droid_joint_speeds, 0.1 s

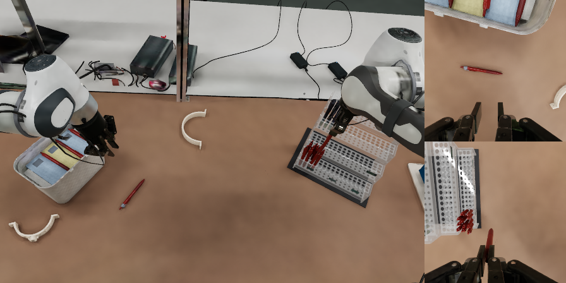R joints -3 0 9 -110 2 110 127, 554 -456 351, 0 3 -100, -85 52 2, 9. L joints -11 12 -17 -113 -15 131 -88, 541 206 246, 0 -28 -96, 94 -32 10, 25. Camera -10 -6 1097, 57 -9 -82, -3 -100 9

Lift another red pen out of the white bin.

[-0.08, 0.04, -0.08, 0.05, 0.03, 0.00, -0.16, 1.00, 0.01, 0.02, 0.04, 0.05, 0.10, -0.07, 0.06, 0.71]
